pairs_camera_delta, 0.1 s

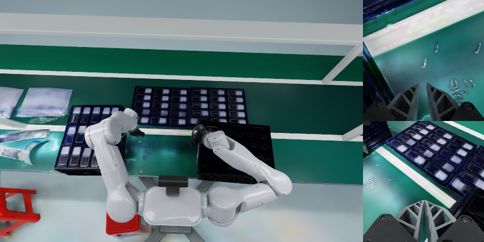R 71 74 1157, -41 -12 91, 80 -52 29, 0. L -297 105 1337, -1 45 89, 91 37 -17, 9. Camera 1338, 1 -46 -89

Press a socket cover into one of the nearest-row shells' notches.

R: position x=-16 y=+7 z=-5 rotation rx=+1.6 ry=-3.7 rz=-5.8 | L: position x=+3 y=+17 z=+42 rotation rx=-0.5 ry=+2.6 rz=+4.8 grip=-1
